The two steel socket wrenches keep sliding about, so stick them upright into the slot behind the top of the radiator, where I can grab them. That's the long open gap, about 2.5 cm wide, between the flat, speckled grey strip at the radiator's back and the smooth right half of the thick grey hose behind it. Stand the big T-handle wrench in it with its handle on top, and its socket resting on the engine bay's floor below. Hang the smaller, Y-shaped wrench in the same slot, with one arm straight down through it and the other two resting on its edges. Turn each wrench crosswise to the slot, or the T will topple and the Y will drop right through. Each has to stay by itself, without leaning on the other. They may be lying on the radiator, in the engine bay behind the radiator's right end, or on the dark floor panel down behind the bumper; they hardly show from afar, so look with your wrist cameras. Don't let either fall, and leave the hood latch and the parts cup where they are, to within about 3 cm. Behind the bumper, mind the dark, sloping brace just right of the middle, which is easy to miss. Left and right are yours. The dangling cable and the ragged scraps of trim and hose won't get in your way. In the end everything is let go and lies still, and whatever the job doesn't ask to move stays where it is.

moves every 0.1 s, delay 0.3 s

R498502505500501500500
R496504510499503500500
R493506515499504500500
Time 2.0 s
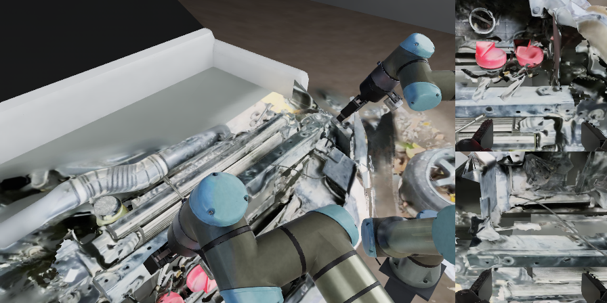C539 R598657501465588531432498427088 L475655368466588534430500429087

R494505515498504500500
R493504515499503500500
R494504515499503500500
R493505515499504500500
R494505515499504500500
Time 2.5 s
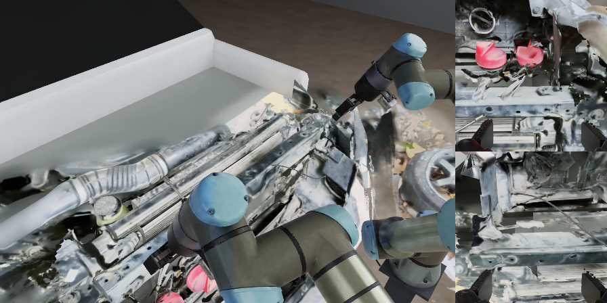C539 R596659506466589531428497430088 L475655368466588534430500429087

R493504515499504500500
R493504515499503500500
R494503513499503500500
R494503513499503500500
R494503513499504500500
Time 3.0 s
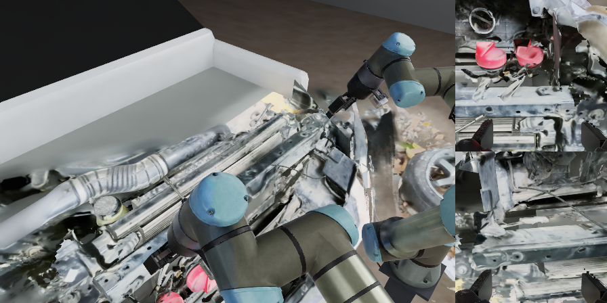C539 R594661513468589532425496435088 L475655368466588534430500429087

R493504515499504500500
R493504515499504500500
R493504515500504500500
R493504515499504500500
R493504515499504500500
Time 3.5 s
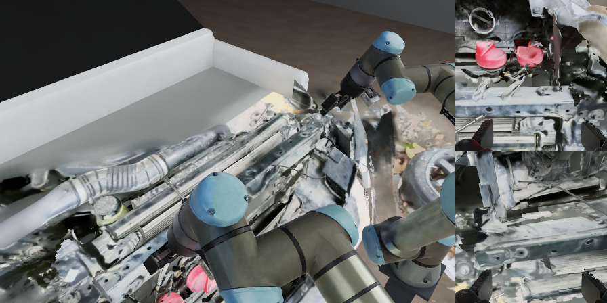C539 R591663518470590532421495439088 L475655368466588534430500429087

R494504513499503500500
R494504513500503500500
R493504513500503500500
R492504515499504500500
R492504515499504500500
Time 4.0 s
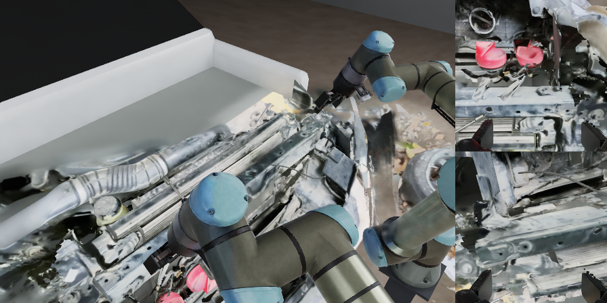C539 R588666525472590532418494444088 L475655368466588534430500429087

R493504515499504500500
R493504515499504500500
R493504515499504500500
R493504513499504500500
R493504513500504500500
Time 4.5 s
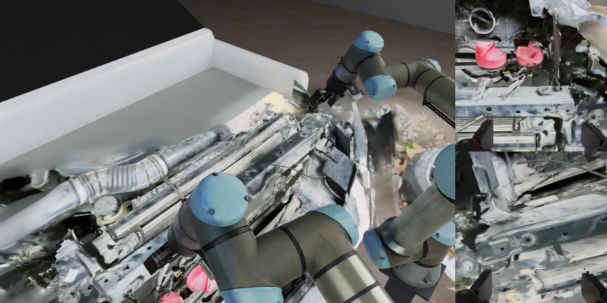C539 R585668531474591532414493449088 L475655368466588534430500429087

R493504513500504500500
R492504515499504500500
R492504514499504500500
R492504515499504500500
R492505514499504499500
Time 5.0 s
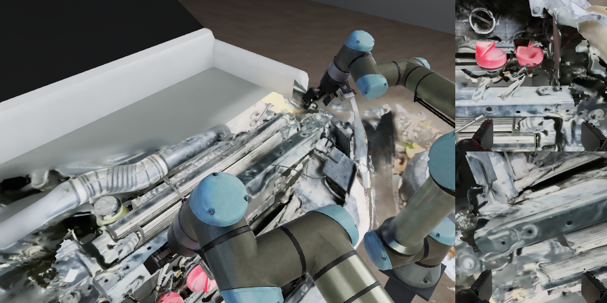C539 R582670537476591533411493454088 L475655368466588534430500429087

R492504515499504499500
R493504513500503500500
R493504513500503500460
R493504513499504500460
R492505514499505500460
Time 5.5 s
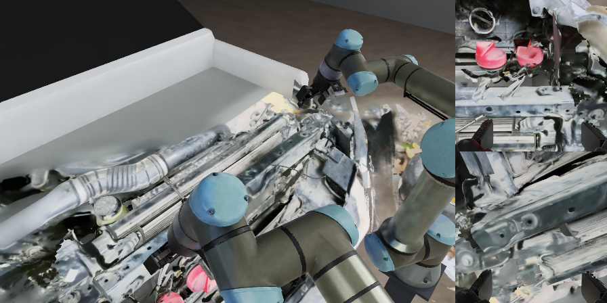C539 R579672543479592532409493460088 L475655368466588534430500429087

R492505514499504500466
R491505514500504500482
R491504515499504499489
R492505514499504500500
R493504513499503500500
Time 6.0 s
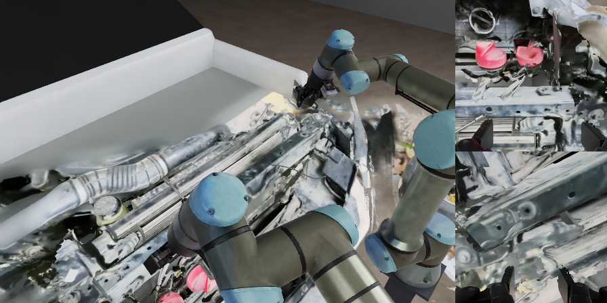C539 R575675548481593533406493466042 L475655368466588534430500429087

R493505512499504500500
R492504513500504500500
R492505514500505499500
R492505514500504500500
R491505515499504499500
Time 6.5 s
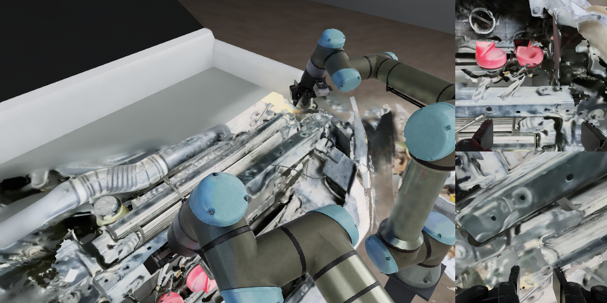C539 R572677554483593532404493472036 L475655368466588534430500429087

R491505515499504500500
R491505514499504500500
R493504512499504500500
R493504512499504500500
R492505513499504499500
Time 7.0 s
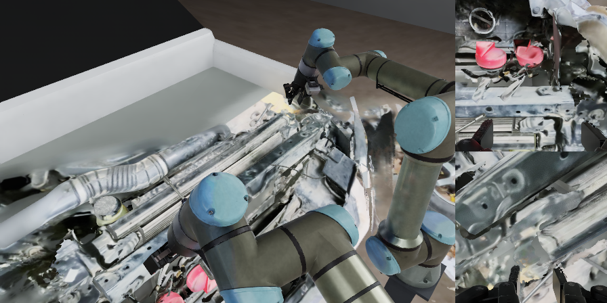C539 R569679560486594532403493478036 L475655368466588534430500429087

R491506513500504500500
R491506514500504499500
R491506514500505500500
R491506514499505499500
R491506513499505500500
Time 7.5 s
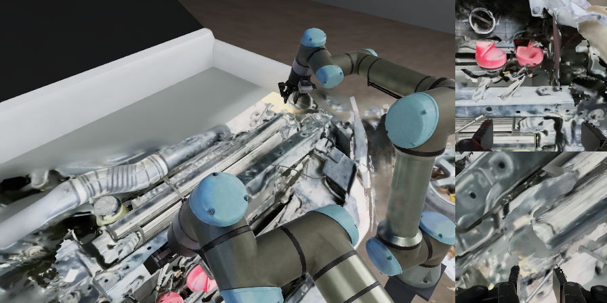C539 R565682566489594532401493484036 L475655368466588534430500429087

R493505512499503500500
R492505512499504500500
R492506512499504500500
R490507513499505499500
R491508512499504499500
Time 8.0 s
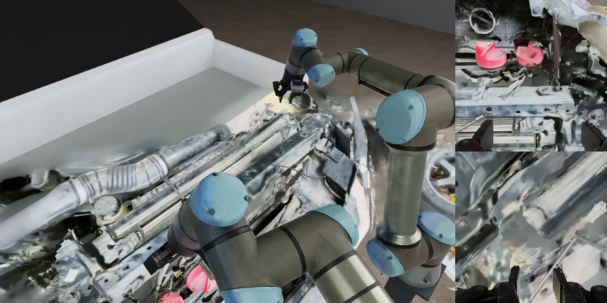C539 R562684571491594532401494491036 L475655368466588534430500429087

R490507512499504499500
R491507512500505500500
R491507513500505500500
R492506511500504500500
R492506511499504500500
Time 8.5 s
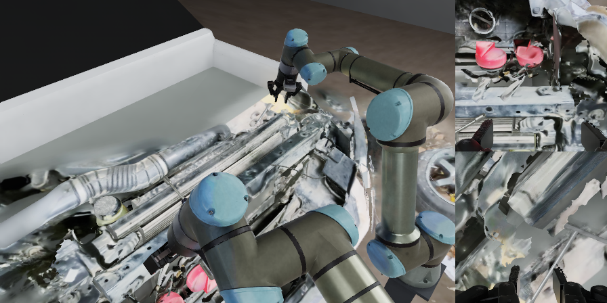C539 R558687577494595531400495498036 L475655368466588534430500429087

R491508510499504500500
R491509512499505499500
R490509512499505499500
R490508512499505499500
R490509511499505500500
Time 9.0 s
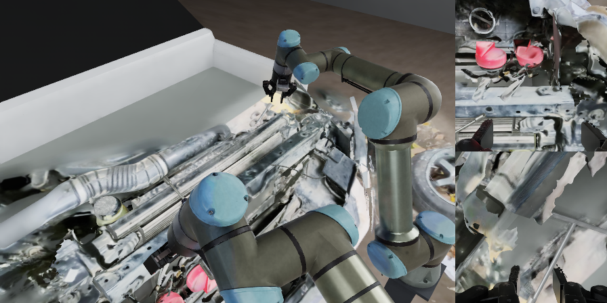C539 R554690582497595530400495505036 L475655368466588534430500429087

R491509511500505500500
R492508510500504500500
R491508510499504500500
R491508510499504499500
R490510510499505499500
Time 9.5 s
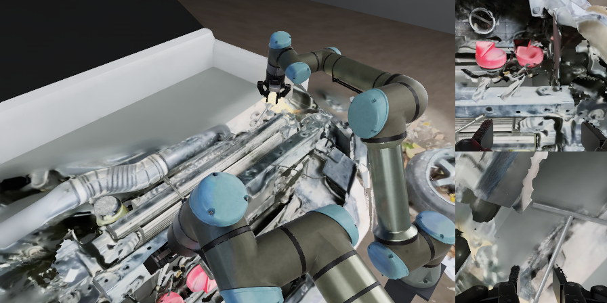C539 R550694587500596529401496513036 L475655368466588534430500429087

R490510510500505499500
R490510510499505500500
R490510510499505500500
R490511510499505500500
R492509509500504499500
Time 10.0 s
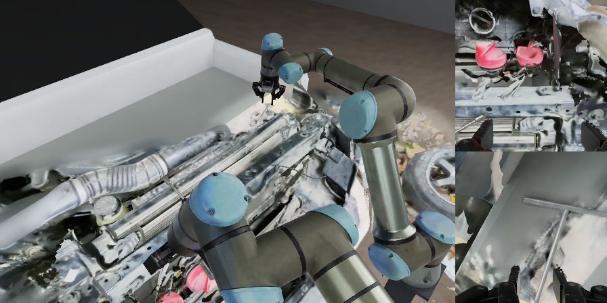C539 R546698591503596528402497520036 L475655368466588534430500429087

R492509509500504499500
R492510509499504499500
R490512509499505500500
R491512509499505500500
R490512509500505500500
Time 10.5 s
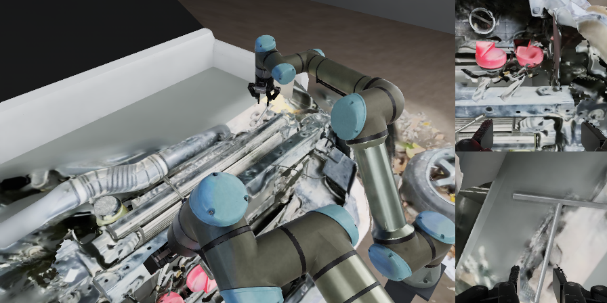C539 R543702595506596527404498527036 L475655368466588534430500429087

R491512509499504499500
R490512509499504499500
R492510508499504499500
R493511507500504500500
R495512506500503500500
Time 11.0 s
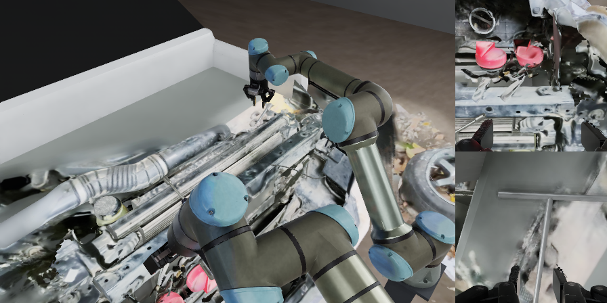C539 R539707599508596526406499534036 L475655368466588534430500429087

R495514506500503500500
R495512506
R495511504499502500500
R496510504499502500500
R496509504
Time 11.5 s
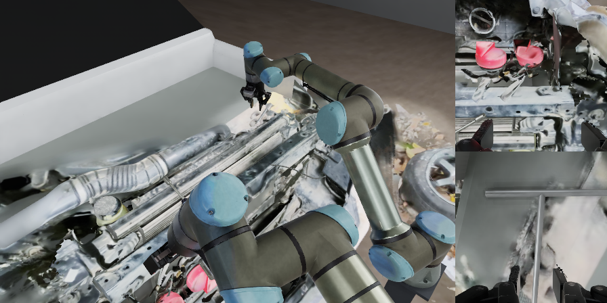C539 R536712602510596525408499539036 L475655368466588534430500429087

R497509504500502499500
R497507503
R497506502
R498506501
R498506501
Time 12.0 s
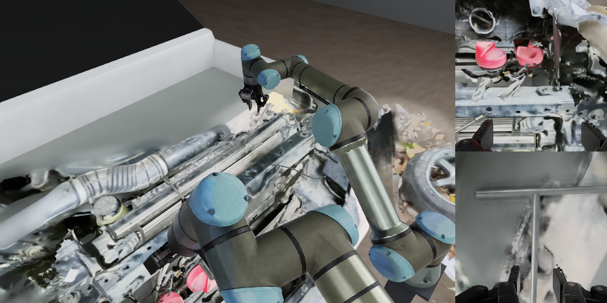C539 R535715604511597524409500542036 L475655368466588534430500429087

R499506502
R499507501
R499506501
R500505501
R500505501
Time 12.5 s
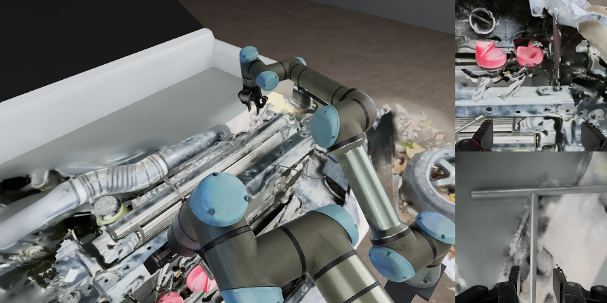C539 R534718604512597524409501542036 L475655368466588534430500429087

R500505501500501500500
R500505501
R500505501
R500505501
R500505501
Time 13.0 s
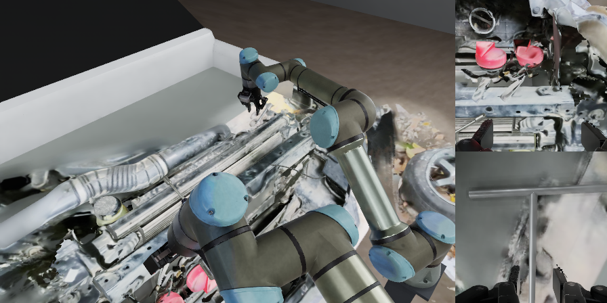C539 R534719604512596524409500542036 L475655368466588534430500429087

R500505501
R500505501
R500505501
R500505501
R500505501
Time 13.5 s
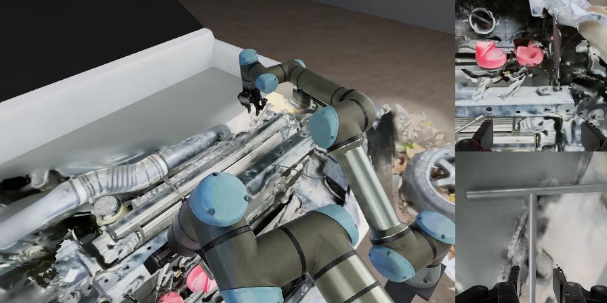C539 R534720605512596524410500543036 L475655368466588534430500429087

R500504501
R500503501
R500502500
hold
hold
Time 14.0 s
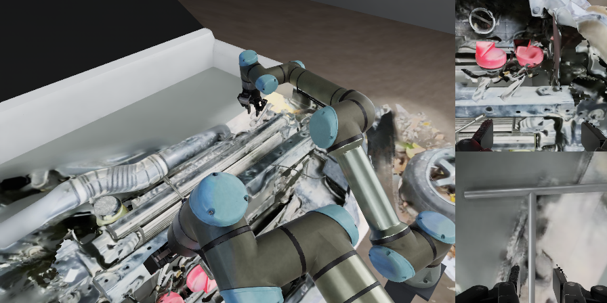C539 R534721605512596524410500543036 L475655368466588534430500429087

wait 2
R501507501
R502512502
R502517502
R502511502
R501512501
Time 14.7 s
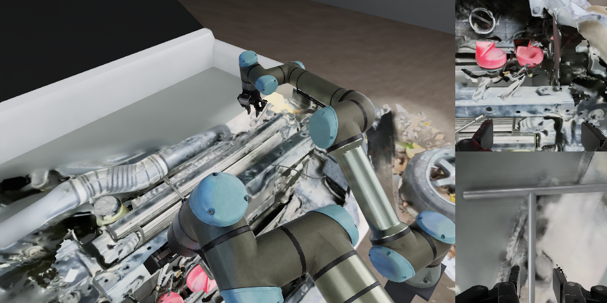C539 R534722605512596524410500543036 L475655368466588534430500429087

R502513502
R502517502
R502515502
R502514501
R502510501
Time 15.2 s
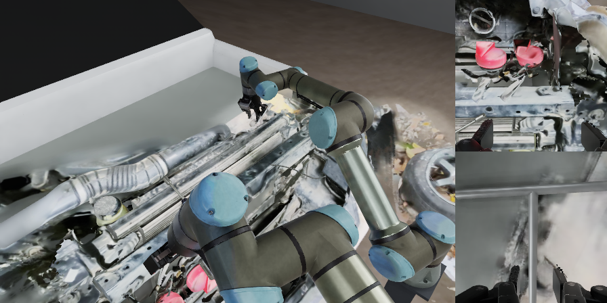C539 R535729606512596524410500543036 L475655368466588534430500429087

R502509501
R501509501
R501510501
R501509501
R501508501
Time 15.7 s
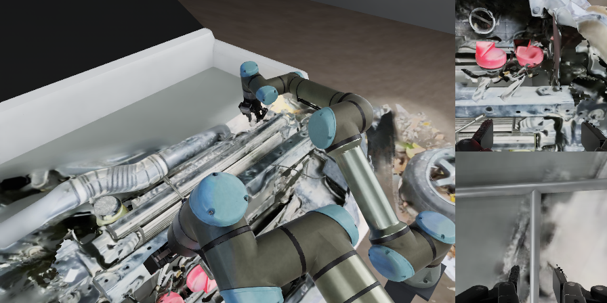C539 R535734607512596524410500543036 L475655368466588534430500429087

R501507501
R501507501
R501506501
R500506500
R500505500
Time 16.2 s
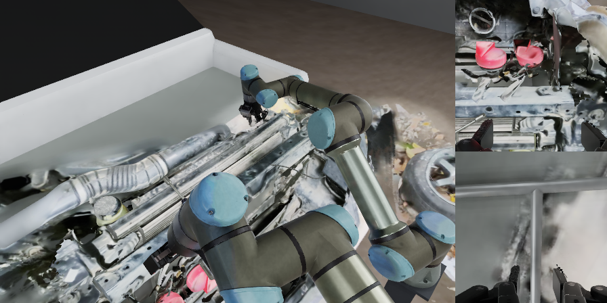C539 R536738607512596524410500543036 L475655368466588534430500429087

R500504500
R500503500
R500503500
R500503500
R500504500
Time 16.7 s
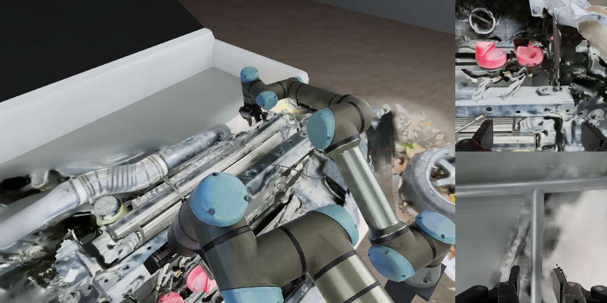C539 R536740607512596524410500543036 L475655368466588534430500429087

R500503501
R501503500
R501502500
R500501500
R500500501
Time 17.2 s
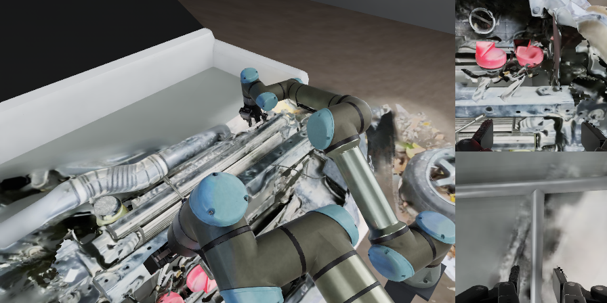C539 R536741607512596524410501543036 L475655368466588534430500429087

R500501501
R500502501
R500503500
R500503500
R500503500
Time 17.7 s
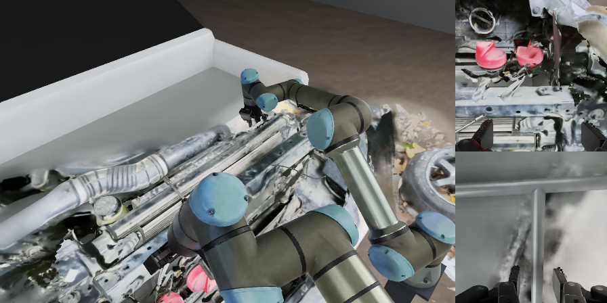C539 R536742607512596524410500543036 L475655368466588534430500429087

R500502501
hold
hold
hold
hold
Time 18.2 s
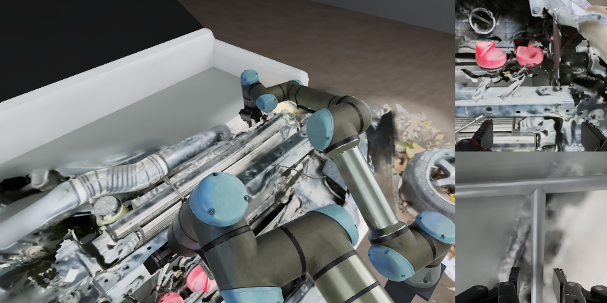C539 R536743607512596524410501543036 L475655368466588534430500429087

R500499500500500500464
R500500500500500500464
R500500500500500500465
R500500499500500500482
R500500499500500500488
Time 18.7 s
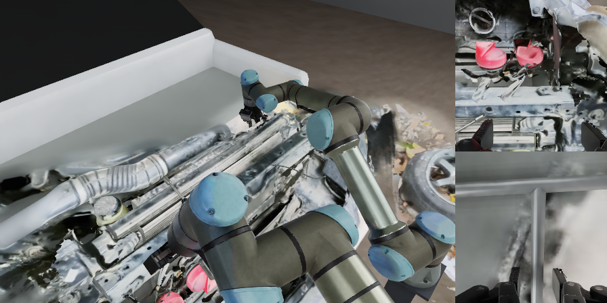C539 R536743608512596524410501543027 L475655368466588534430500429087

R500500499500500500488
R500500499500500500488
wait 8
R499494499497500502490
R499488498495501503490
R499489499496501503490
R499489499497501502490
R498488498496501503490
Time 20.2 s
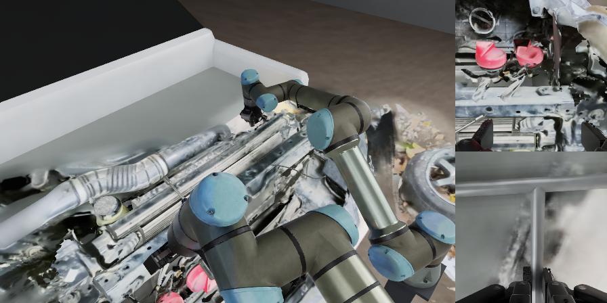C539 R536742607511597522410500543012 L475655368466588534430500429087

R496482497495501504490
R497486497496501503490
R497487496496501503490
R497486495495501503490
R496485493494501504490
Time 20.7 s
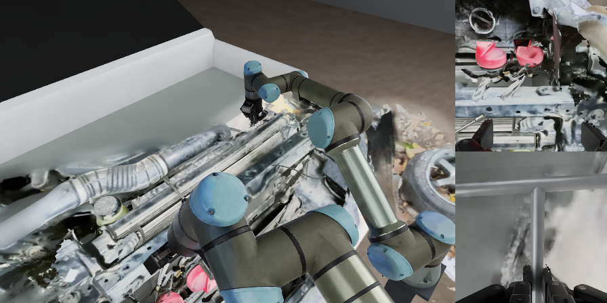C539 R535737606506599515410499544012 L475655368466588534430500429087

R495484493494501504490
R495485493495501504490
R495485493495502504490
R496486492495501504490
R496484492494502504490
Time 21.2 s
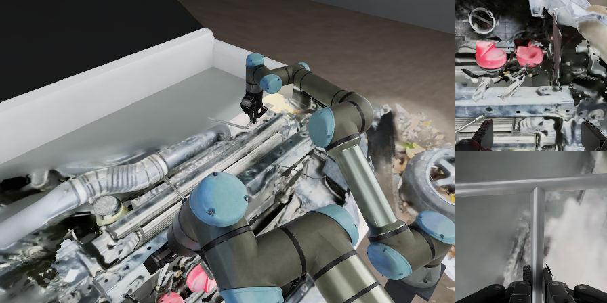C539 R533731603501600506411498546012 L475655368466588534430500429087

R496486491494501504490
R496485491495501504490
R497488492496501504490
R497485492496501504490
R496484492495501504490
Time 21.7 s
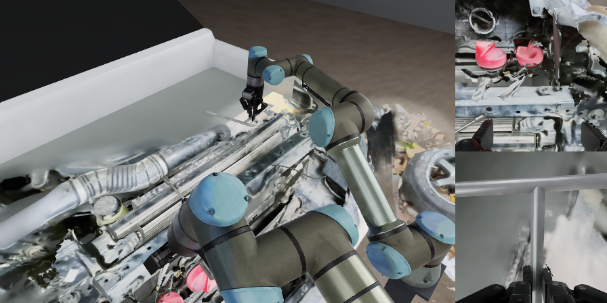C539 R531725599495600497412497548012 L475655368466588534430500429087

R496483490495501504490
R496484490495501504490
R497487489494501504490
R497486491495501504490
R497487491496501504490
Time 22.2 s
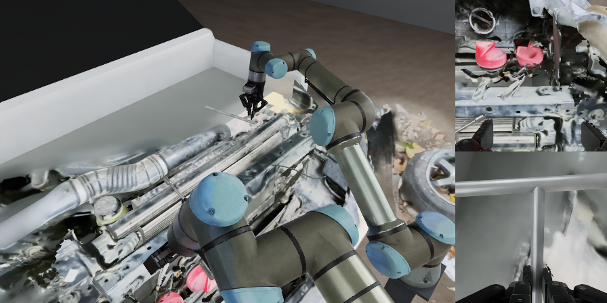C539 R530720595489599489413496549012 L475655368466588534430500429087

R498489490495501503490
R498485488495501504490
R498484489494501504490
R498487488494501504490
R498487492496501503490
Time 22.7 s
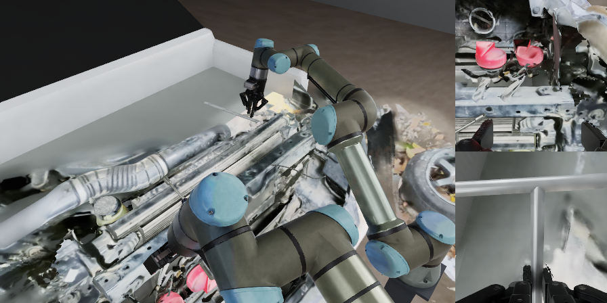C539 R529715590483597481414495551012 L475655368466588534430500429087

R498491491496501504490
R498488490495501504490
R498485488494501505490
R498485488494501504490
R499488488494502504490
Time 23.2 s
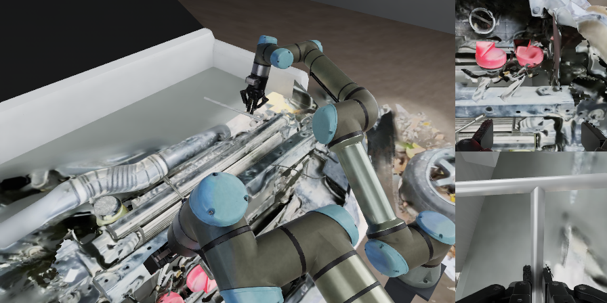C539 R528710586477594473415494553012 L475655368466588534430500429087

R499489491496501503490
R499488492496501503490
R499489490495501504490
R499486488494501505490
R499488487493501505490
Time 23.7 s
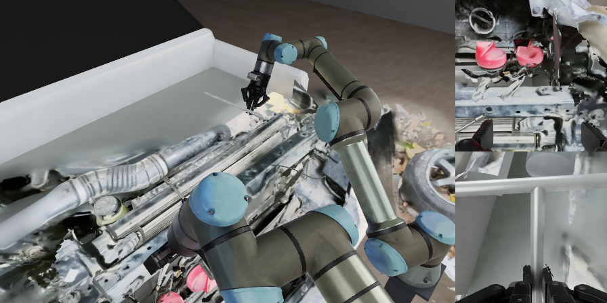C539 R527705581471589466417494555012 L475655368466588534430500429087

R499486488495501504490
R498486488494502505490
R499488487494502505490
R499486487493501506490
R499487486493501505490
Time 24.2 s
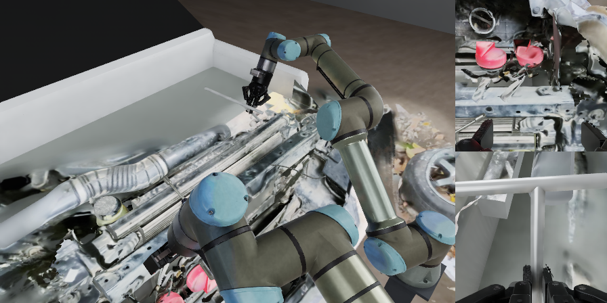C539 R526701576465584458418494557012 L475655368466588534430500429087

R499489490495501504490
R499489490494501504490
R500489488493501505490
R499487486492502506490
R499490487493502505490
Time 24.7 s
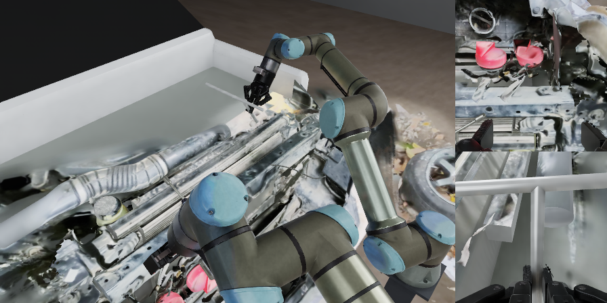C539 R526696570458576450420494559012 L475655368466588534430500429087

R498487487492502506490
R498488486491501506490
R498488485490502507490
R499492490493501505490
R499494492494501505490
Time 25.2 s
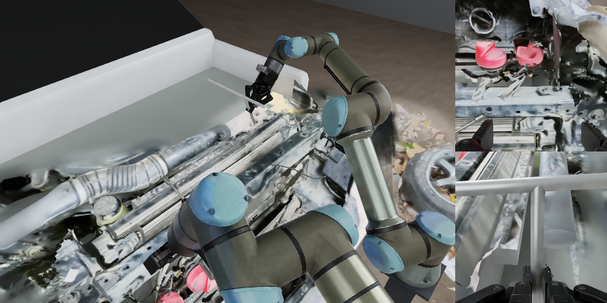C539 R525692565450565443422495562012 L475655368466588534430500429087

R498494494495501504490
R498495493494501504490
R498495493495501504490
R498496494495501504490
R498497495496501503490
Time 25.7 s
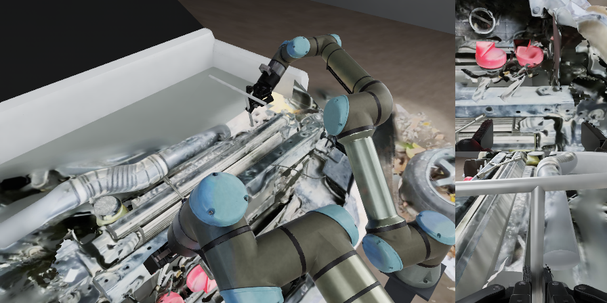C539 R524689560444554437423496564012 L475655368466588534430500429087

R499495495496501503490
R498497496496501503490
R498498496495501503490
R498498497496501503490
R499498497496501503490
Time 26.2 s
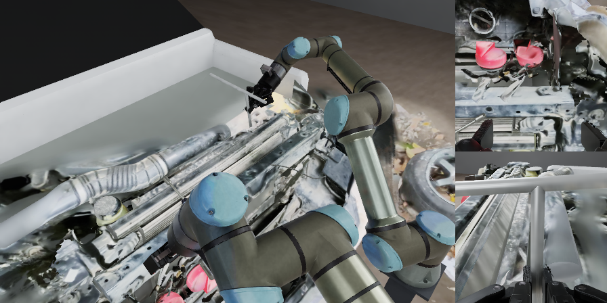C539 R524687558441546434424497565012 L475655368466588534430500429087

R499498497497501502490
R498497497497500502490
R498499498497500502490
R499499498
R499499498498501502490
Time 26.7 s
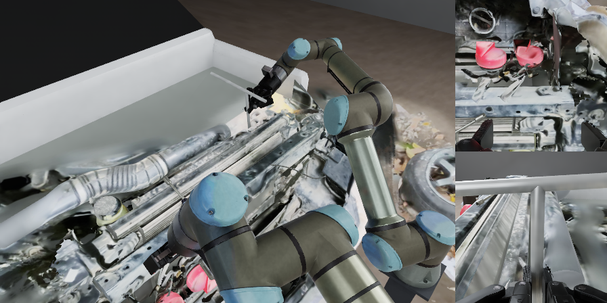C539 R523687556438540432426498567012 L475655368466588534430500429087

R499499498497501502490
R498497498496501503490
R498497498496500503490
R498499498496500503490
R498499498497500502490
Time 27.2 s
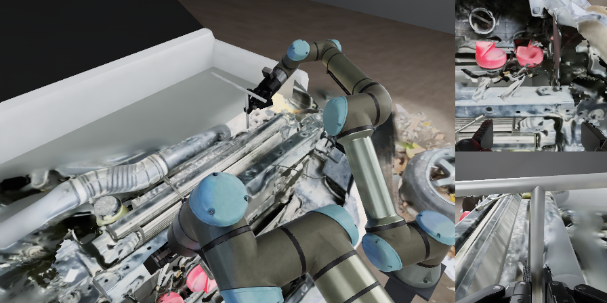C539 R522686556436534431426499567012 L475655368466588534430500429087

R498499498496501502490
R498499499496501503490
R499499499497501503490
hold
hold
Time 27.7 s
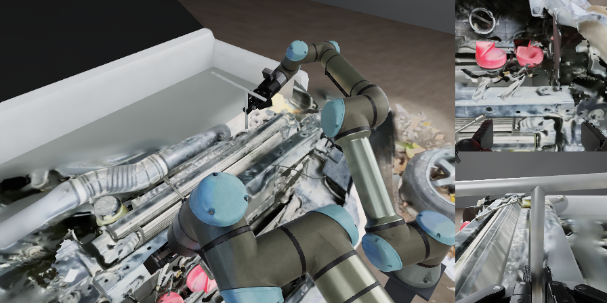C539 R521686555435528429427500568012 L475655368466588534430500429087

hold
hold
hold
hold
hold
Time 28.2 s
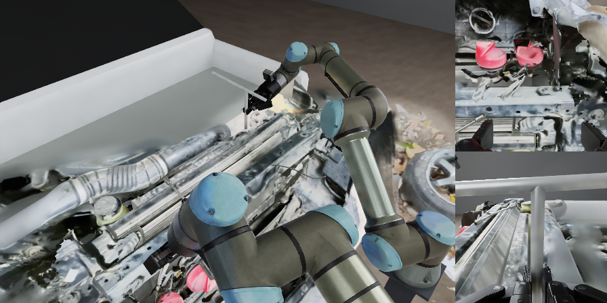C539 R521686555434525429427500568012 L475655368466588534430500429087

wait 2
R496500496
R492500491
R488500487499499500490
R491500490
R491500492
